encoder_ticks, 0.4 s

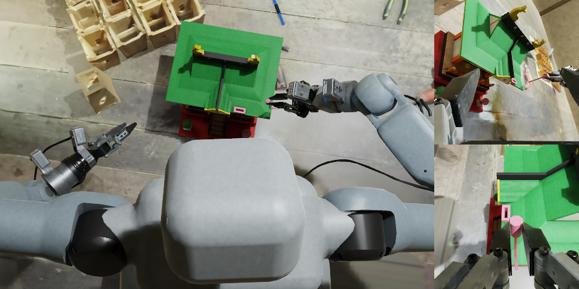R joints -67 26 9 112 23 -12 -51, 334 -136 324, 15 74 -66, 99 -17 4, 12. L joints 99 11 14 -115 -124 -31 52, 270 235 376, 66 -71 -27, -19 -49 85, 79. Camera 13 18 1544, 17 -1 -99, -3 -100 0
1283,2348,2152,3318,2308,1907,1467,12,3177,2177,2203,739,636,1698,2642,79

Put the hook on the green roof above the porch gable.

1292,2455,2116,3302,2307,1932,1501,0,3177,2177,2203,739,636,1698,2642,80
